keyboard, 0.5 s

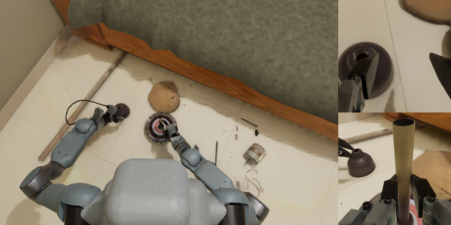R -43 1294 411, -52 36 78, 83 0 56, 16. L -270 1372 490, 50 69 53, 80 -13 -58, 61. Camera 1484, 0 94 33, 100 0 0

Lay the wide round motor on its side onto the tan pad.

R> a2 r3 s37 x16 L> d60 f19 s23 k15 e2 l2 x61
